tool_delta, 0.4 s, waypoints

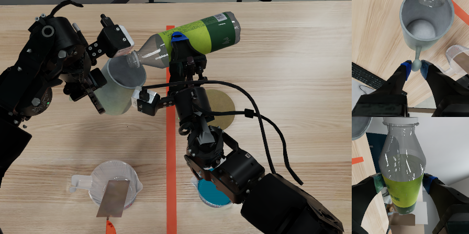R -1 703 402, -24 5 97, 4 -100 6, 63. L -157 706 332, 1 99 17, 53 14 -83, 16. Camera 901, 0 94 35, 100 0 0

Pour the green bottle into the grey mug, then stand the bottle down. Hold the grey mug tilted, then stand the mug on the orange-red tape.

R507523498494499467459 L500500500500500500484
